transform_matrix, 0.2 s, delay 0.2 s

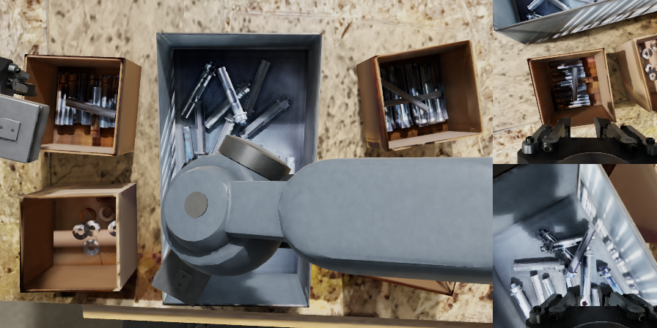R 314 37 63, -2 7 -100, 49 87 6, 21. L 408 232 167, 0 0 -100, -97 25 0, 30. Camera 394 -1 836, -7 0 -100, -1 -100 0
right matrix: -0.872 0.489 -0.016 0.314 0.487 0.870 0.072 0.037 0.049 0.055 -0.997 0.063; gripper: 0.021
left matrix: -0.254 -0.967 0.002 0.408 -0.967 0.254 0.000 0.232 -0.001 -0.002 -1.000 0.167; gripper: 0.030

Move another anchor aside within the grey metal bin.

right matrix: -0.870 0.492 -0.013 0.314 0.490 0.869 0.068 0.037 0.045 0.053 -0.998 0.055; gripper: 0.020
left matrix: -0.256 -0.967 0.002 0.408 -0.967 0.256 0.000 0.232 0.000 -0.002 -1.000 0.167
